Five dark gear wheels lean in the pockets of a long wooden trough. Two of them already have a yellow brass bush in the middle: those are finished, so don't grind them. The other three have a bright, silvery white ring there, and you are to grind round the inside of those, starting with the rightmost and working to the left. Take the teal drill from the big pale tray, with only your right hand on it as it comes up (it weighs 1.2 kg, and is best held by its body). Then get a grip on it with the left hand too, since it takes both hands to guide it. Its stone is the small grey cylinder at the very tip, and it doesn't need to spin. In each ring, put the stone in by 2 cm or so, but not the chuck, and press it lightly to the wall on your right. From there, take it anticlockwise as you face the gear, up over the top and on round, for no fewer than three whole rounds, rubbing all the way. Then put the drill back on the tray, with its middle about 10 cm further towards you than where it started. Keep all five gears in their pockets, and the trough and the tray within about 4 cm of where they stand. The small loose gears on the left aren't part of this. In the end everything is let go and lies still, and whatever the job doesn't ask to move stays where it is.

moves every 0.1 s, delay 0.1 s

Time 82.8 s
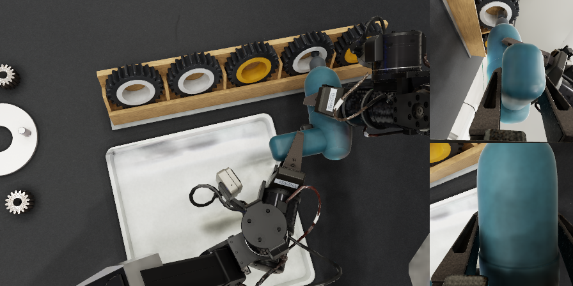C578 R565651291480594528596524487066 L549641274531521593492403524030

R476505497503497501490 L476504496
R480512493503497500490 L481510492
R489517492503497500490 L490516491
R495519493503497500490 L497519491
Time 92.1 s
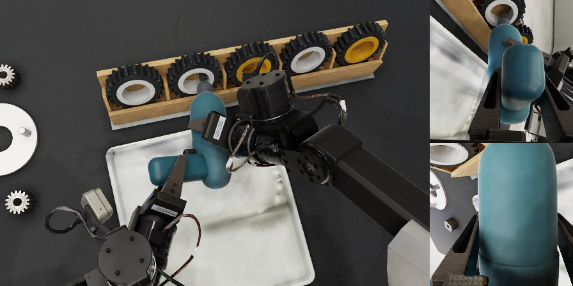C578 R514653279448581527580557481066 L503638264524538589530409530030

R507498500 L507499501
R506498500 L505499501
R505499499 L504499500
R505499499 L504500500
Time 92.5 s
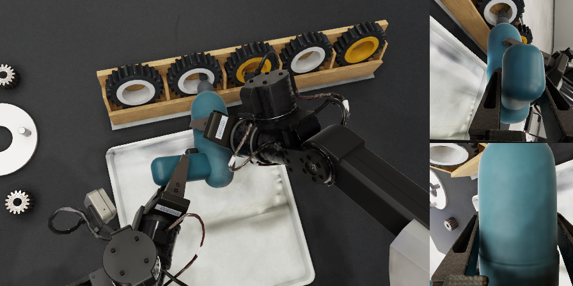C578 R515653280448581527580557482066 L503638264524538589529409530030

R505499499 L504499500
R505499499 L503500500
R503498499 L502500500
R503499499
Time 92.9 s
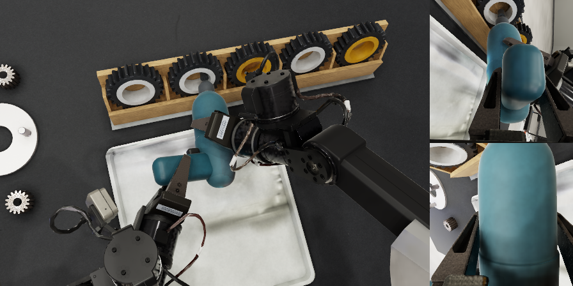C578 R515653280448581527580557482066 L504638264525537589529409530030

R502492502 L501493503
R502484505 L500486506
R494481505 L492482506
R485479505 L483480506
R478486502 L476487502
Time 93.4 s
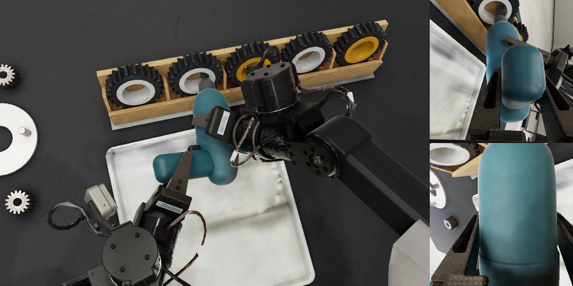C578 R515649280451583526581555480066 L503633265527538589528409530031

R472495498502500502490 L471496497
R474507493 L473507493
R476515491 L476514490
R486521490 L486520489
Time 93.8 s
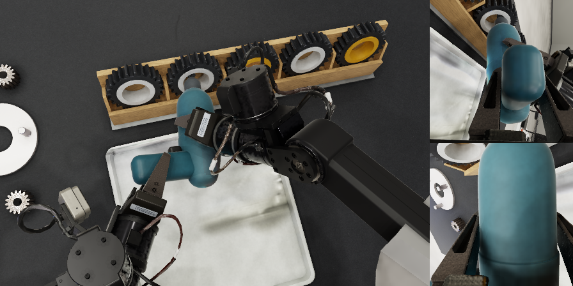C578 R507650279450582528581556481066 L495635263526537589528409529030

R494524489 L494523489
R505521493 L506521492
R512519495 L513519494
R518511498 L519511499
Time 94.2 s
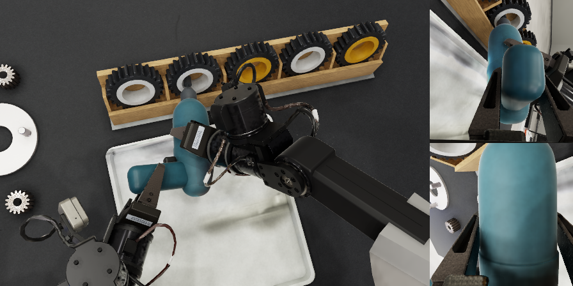C578 R508656277449581529580557482066 L496642261526536590528409529031

R522504501 L522504503
R520494505 L521493506
R518487507 L518486509
R509481508 L509480510
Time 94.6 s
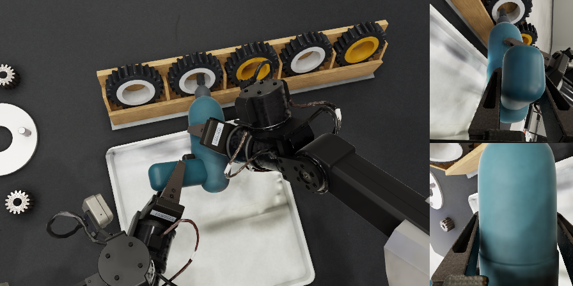C578 R515655279448581528580557483066 L504640263525537589528409530030

R502477508 L501477510
R492478506 L490479508
R484479506 L482480506
R477488502 L475489502
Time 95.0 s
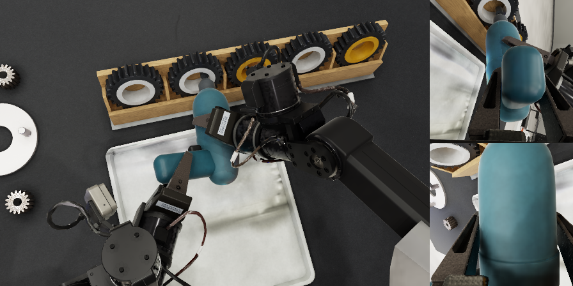C578 R515649280450583526582555481066 L504634265527538589529409530030

R472496499501500503490 L471496497
R474507494 L473507493
R477515491 L477514490
R486521490 L487520489
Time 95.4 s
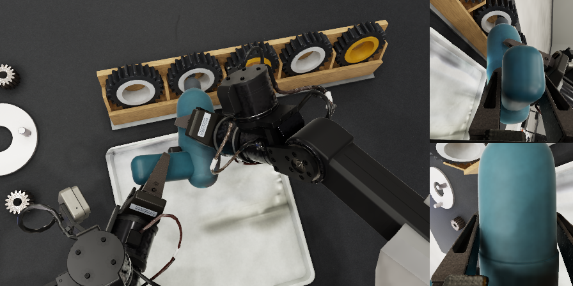C578 R508649279450582527581556481066 L495634264526537589529409529030

R494523490 L495522489
R505520494 L506520492
R513520495 L513518494
R518512498 L520511499
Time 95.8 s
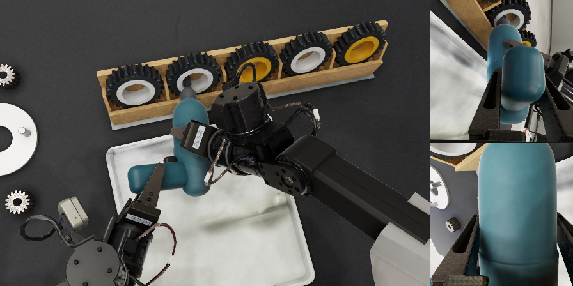C578 R507656277448581529580558482066 L495641261526536590529409529031

R522504501 L522504503
R520494505 L521493506
R517487507 L518486508
R509481508 L509480509
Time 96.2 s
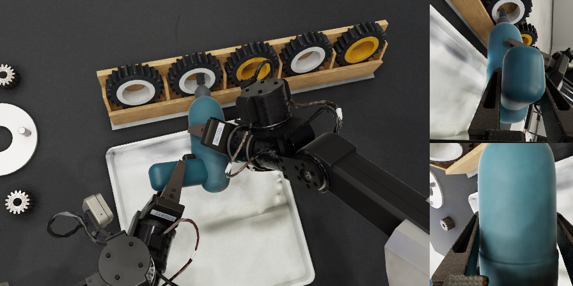C578 R515655278448581527580558483066 L503640262525537589528409530031

R502477509 L502477509
R491478507 L490479508
R483480506 L482480506
R476488502501502502490 L475488501
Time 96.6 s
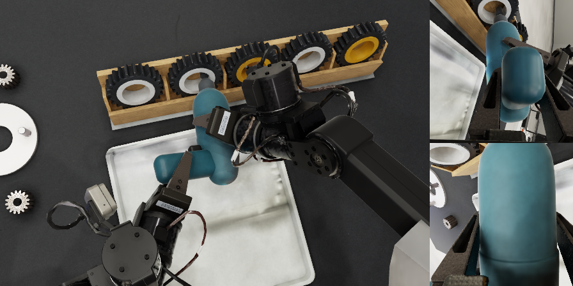C578 R515649280450583526582555481066 L503633265526538589529409530030

R472496499502501503490 L471496497
R474507494 L474507492
R477515492 L478514489
R487521491 L488519489
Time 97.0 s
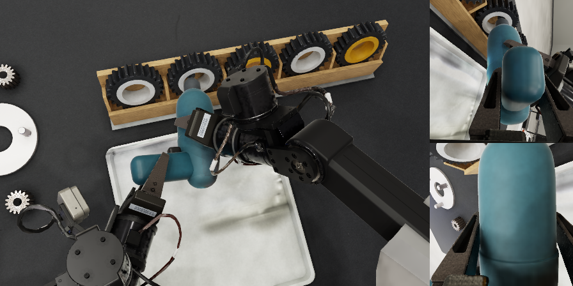C578 R507650278450582527580556480066 L494635263526537589529409529030

R495523491 L496522490
R505520494 L507520492
R512520494 L514518494
R517512498 L520510499
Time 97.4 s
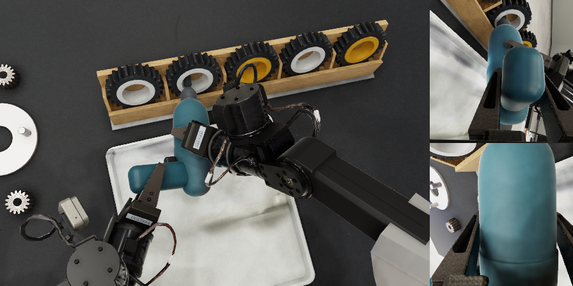C578 R508656277448580530579558482066 L496642261525536590529409529031

R522504501 L522503503
R520494504 L521493506
R517487506 L518485508
R508481508 L509479509
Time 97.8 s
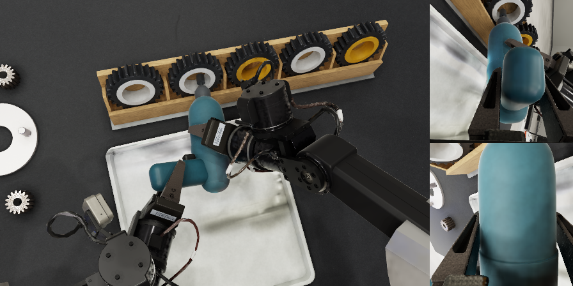C578 R515655279448580528580558483066 L504640263525537589529409530031

R501477509 L501477510
R491478507 L490479508
R484480506 L482480506
R476488502 L475488501
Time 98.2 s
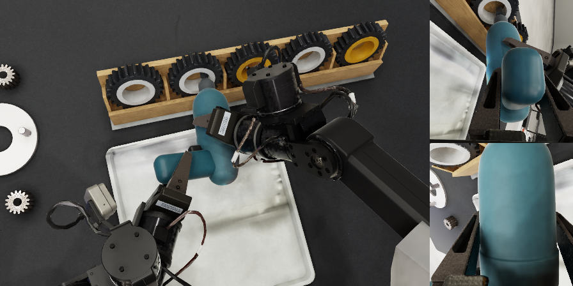C578 R515648280450583527581555481066 L503633265526538589529409530030

R471496499 L471496497
R473508494 L474507492
R476516492 L479514489
R486521491 L488519489
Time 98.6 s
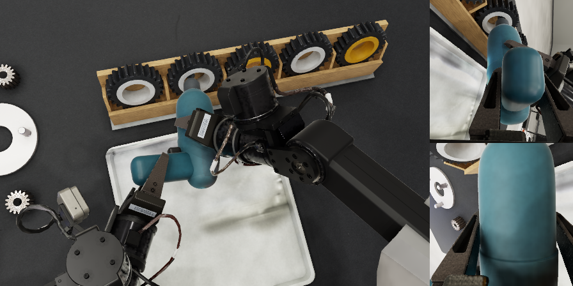C578 R507650278450582528580556481066 L494636263526537589529409529030

R494520493 L496519491
R497516494 L499515493
R507504500 L509502499
R517493505 L519490504
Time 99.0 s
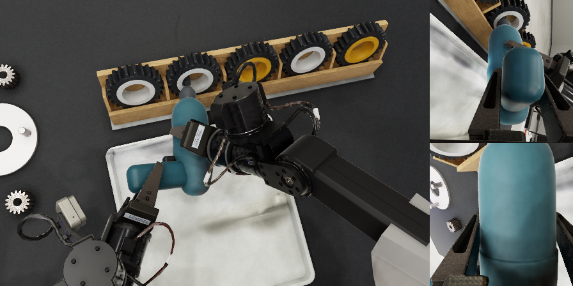C578 R507655277449581528580557481066 L494640261525537589529409530031

R512491504 L515489505
R504492503 L506492502
R497498501 L499497500
R497499501 L498498500
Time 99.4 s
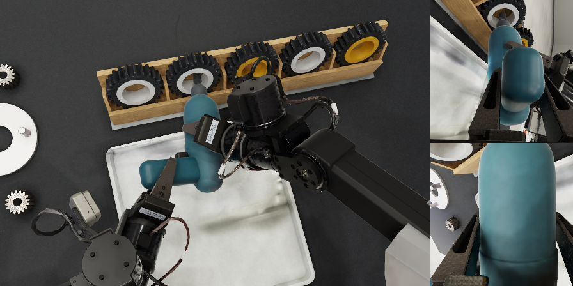C578 R512652278449582528580557480066 L499638263526537589529409530030

R497499501 L498498500
R497499501 L498498499
R497500501 L498499499
R497500501
R498500501
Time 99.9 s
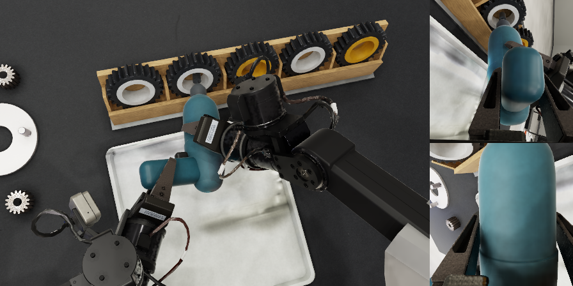C578 R511652278449581527580557480066 L498638263525538589529409530030

hold
hold
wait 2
R501497494 L501497494
R503494487 L503494488
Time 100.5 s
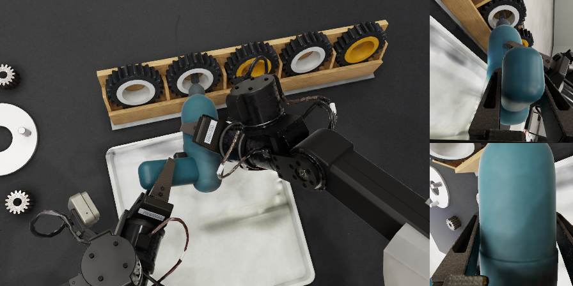C578 R510652277448581527580558481066 L498638262524538589529409530030

R506491481 L505491481500500500490
R507489478 L506489479
R499487474499502502490 L499486476500503503490
R492486471498502505490 L493484473500504506490
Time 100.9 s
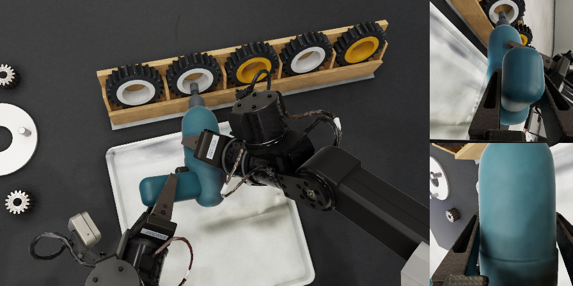C578 R511650271448581528580558482066 L499635255523538590530410531030

R478490478498503509490 L481485482499505510490
R470495487497504511490 L473489491498506512490
R477498495498503508490 L480493497499504509490
R477501497498502507490 L480495499499503508490
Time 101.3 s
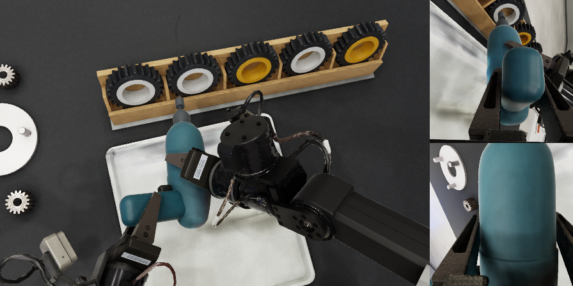C578 R502646264439574528571567477066 L491629250522543588542415531030

R477502497498503508490 L480497500498504509490
R475502498498503508490 L479496500498504509490
R485501500499502505490 L487497500499503506490
R488502501499501504490 L490498501500502505490
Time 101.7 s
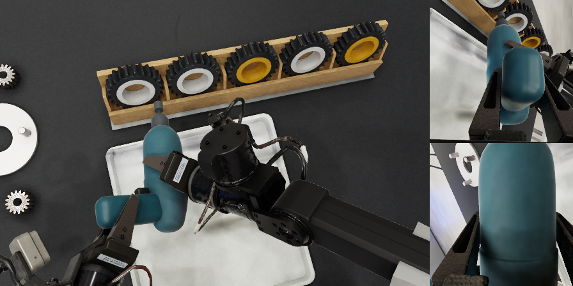C578 R494646263433569528564572473066 L484628249521547586551420531030

R489502502499502504490 L491499502500502505490
R489502502499502503490 L490499503499502505490
R490502502499502503490 L492499502499502504490
R491502502499502503490 L493499502500502504490
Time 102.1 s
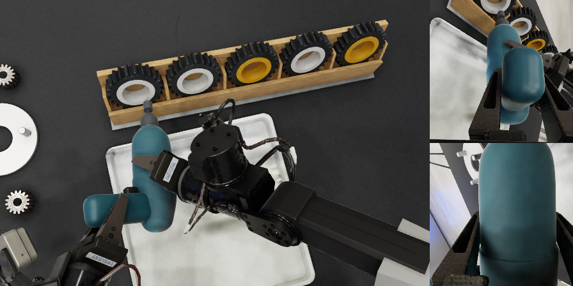C578 R490646263431566529560575472066 L480628250521548585555422531030

R492502502 L493499502500502504490
R493502502499501502490 L493499502499502503490
R492503502499502502490 L493499502499502504490
R495502502 L496500501500501503490
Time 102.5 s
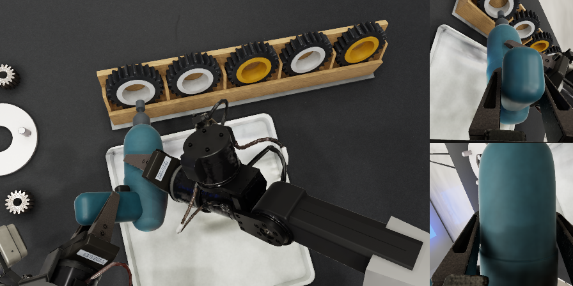C578 R486646263429564529557577470066 L478627250520550584558425531030

R498502502 L498500501
R500502501
R500502501
R500502501
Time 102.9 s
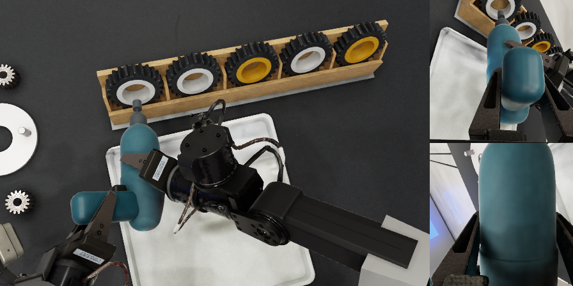C578 R486646263428563529556577471066 L477627250520550584558425531030

R500502501
R500502500
R500502500
hold
R500503505 L501502505
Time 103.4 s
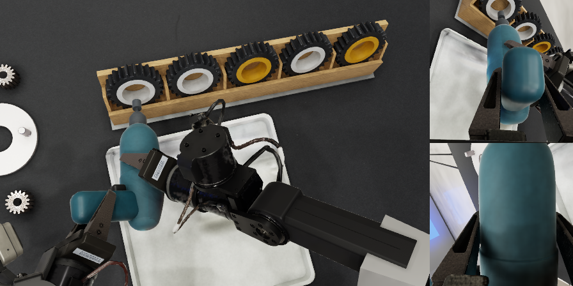C578 R486646264428563529556577470066 L477627250520550584559425530030

R500505511 L501503511
R499506516 L500505516
R498508517 L500506517
R499509516 L501507516
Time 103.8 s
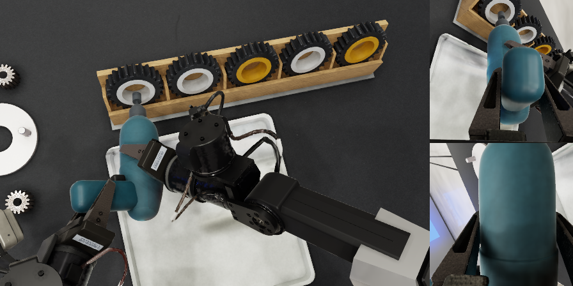C578 R485648269429563530556577470066 L476629256520550584559425530030

R501508514 L503507514
R502506508 L503505508
R506504505 L507503505
R508503503 L509502503
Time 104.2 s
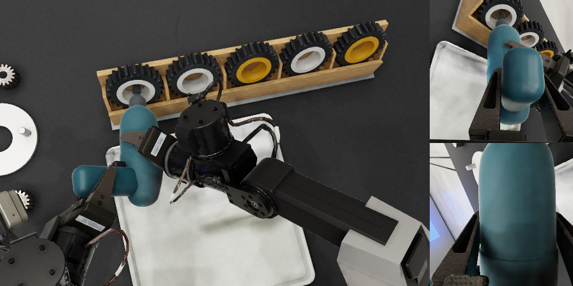C578 R485650273429563530556577470066 L477631259519550584559426531030

R510502503 L511502503
R509501501 L508501502
R509499501 L509500502
R509499501 L509499502
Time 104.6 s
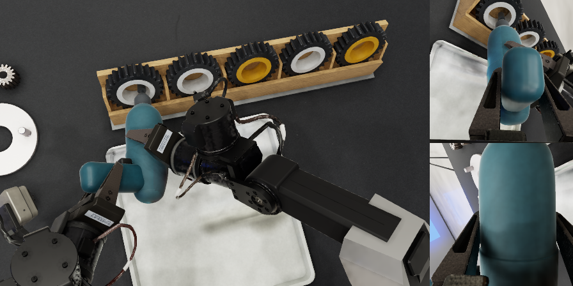C578 R487651273429564530556577469066 L479631261519550584560426531030

R510499501 L510499502
R508499500 L508499501
R507499500 L506499501
R506498499 L505499500
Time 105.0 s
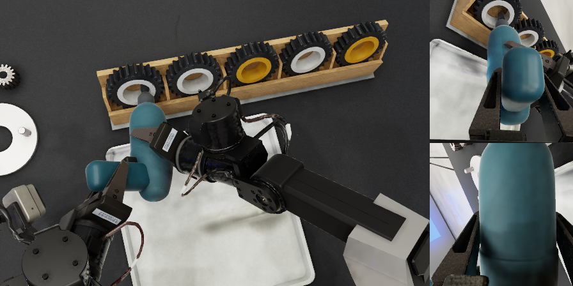C578 R489651274428563530556577470066 L481632261518550584560426531030

R505498499 L504499500
R505498499 L504499500
R505498499 L504499500
R505498499 L503499500
R504498499 L502499500
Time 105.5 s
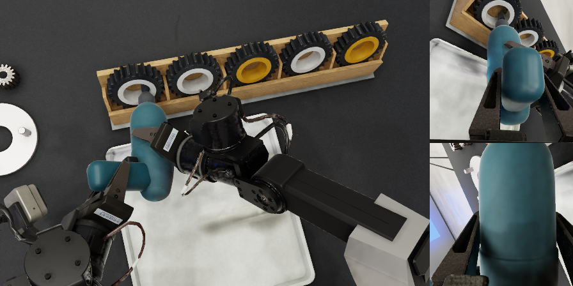C578 R489651274428563530556577470066 L481632261518550584560426531030

R504498499 L502499500
R504492502 L502492503
R504485505 L502485506
R496481505 L493482506
R486479504 L484482504
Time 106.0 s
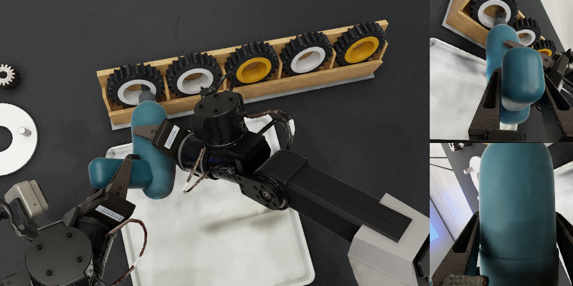C578 R490649275429565529557576469066 L482629262519551584560426531031

R478487500 L474488500
R473495496 L470496496
R474507492 L471508491
R477515489 L475516488
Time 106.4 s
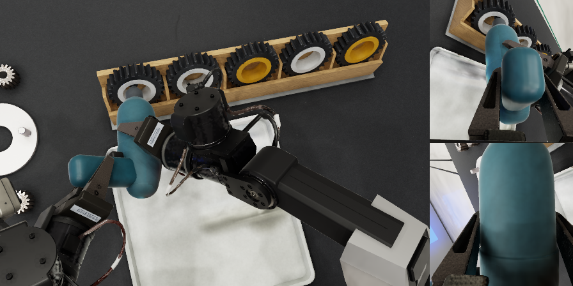C578 R482646274430565531557576469066 L474627261520550584559425530031

R487521488 L484521488
R495522488 L492523488
R506521491 L504520491
R514519493 L512518494
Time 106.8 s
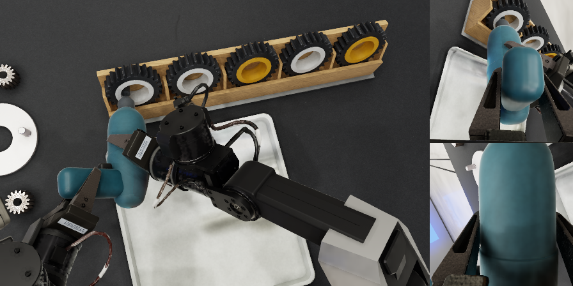C578 R480653271429563532556578471066 L472634258520549585559425529030

R520511496 L519511498
R523504500 L522505502
R522494504 L521495506
R520487505 L518488509
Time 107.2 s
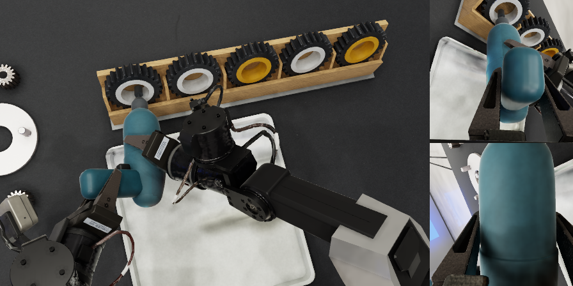C578 R488654273428563531556578472066 L480635259519550585559425530030

R511481506 L508482510
R504477507 L501478510
R493477505 L489479508
R485479504 L480481505
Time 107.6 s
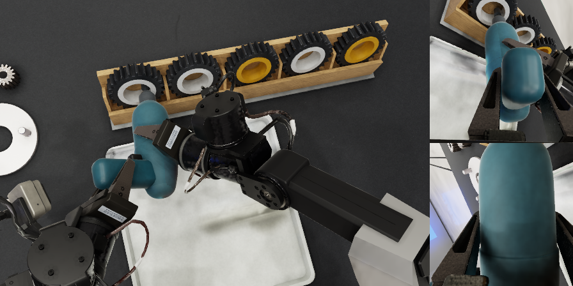C578 R490648275430565529558576470066 L482628262520551584560426530031

R477488499 L472489500
R473496496500499503490 L469497495
R474506491500499503490 L471507491
R477514489 L475515489
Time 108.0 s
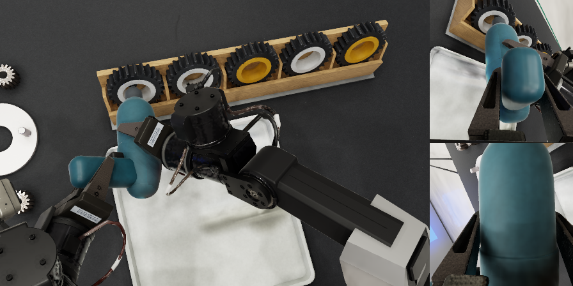C578 R482646274430564530557576470066 L474627261520550584559425530031

R487520488 L484520488
R494523488 L493523488
R506521491 L504521491
R514519494 L512519494
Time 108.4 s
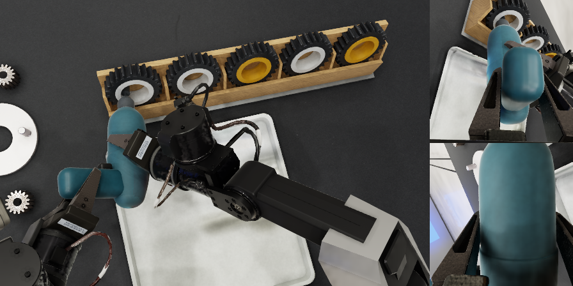C578 R480652272429563531556578471066 L471633258520549585559425529030

R520511497 L519511499
R524504500 L523504503
R522494503 L521494506
R519487505 L517488509
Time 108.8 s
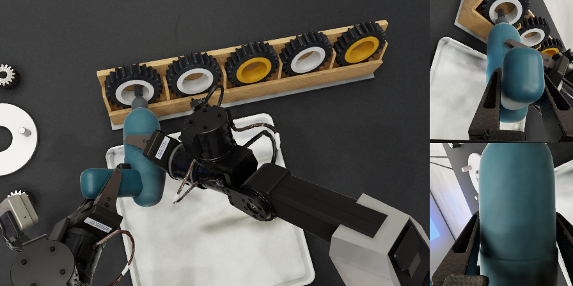C578 R487654273428562531555578472066 L479635259520550585559425530030

R510481506 L508482510
R504477507 L501478510
R493477505 L489478508
R485478504 L480480505
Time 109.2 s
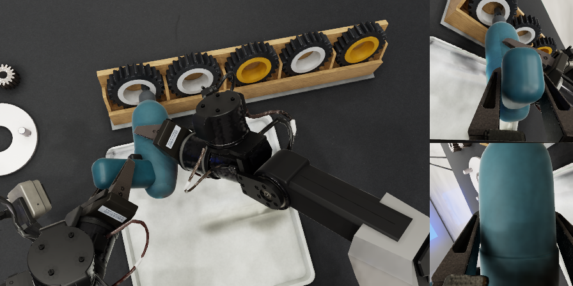C578 R490648275430565529558576470066 L482628262520551584560426530031

R477487499 L472489500
R472496495 L469497496
R474506491 L471508491
R477514489 L475515488
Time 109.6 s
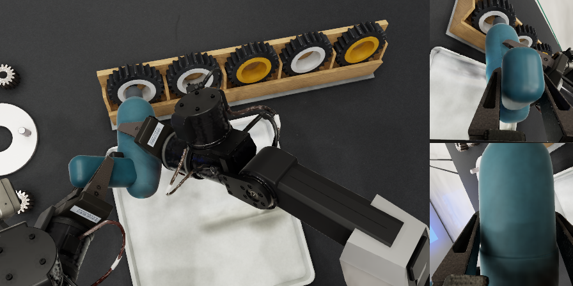C578 R482646274430564531557576469066 L474627261520550584559425530030

R487520488 L485521488
R494523488 L493523488
R506521491 L505520492
R514519493 L513518495
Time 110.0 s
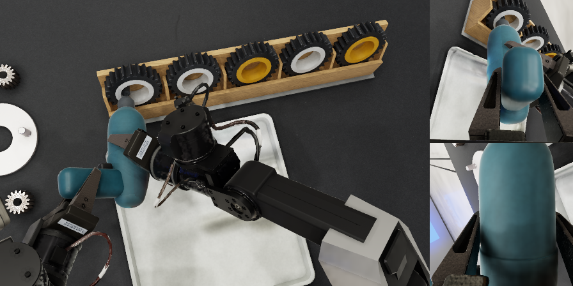C578 R481653272429562532555578471066 L472634258520549585559425529030

R520511496 L520511499
R524504500 L522504502
R522494503 L520494506
R519487505 L517488509
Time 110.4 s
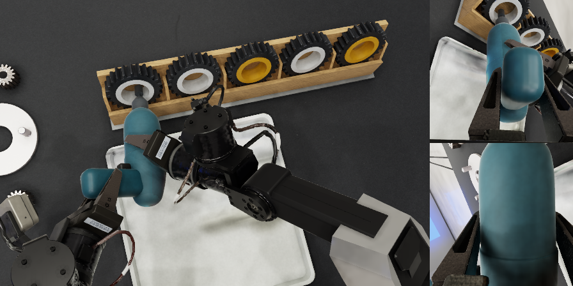C578 R487654273428562531555578472066 L479635259520550585559425530030

R510481506 L508482510
R503477506 L500478510
R493477505 L489479508
R485478504 L480480505
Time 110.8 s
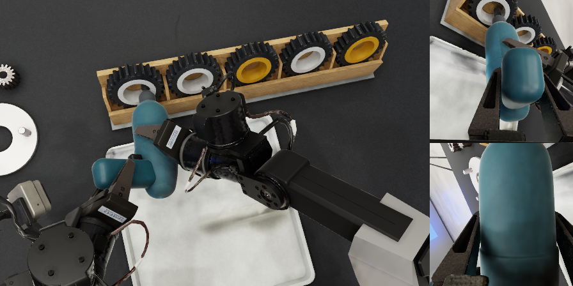C578 R490649275430565529557576470066 L482629262520551584560426531031

R476487499 L472489500
R472496495 L469497496
R474507491 L471508491
R477515488 L475515488
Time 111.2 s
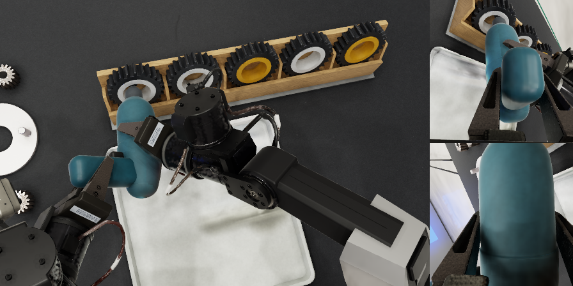C578 R484646275430565531557576469066 L475627262520550584559425530031

R486520488 L485520488
R494521488 L494520489
R498516491 L497516492
R509503498 L508503499
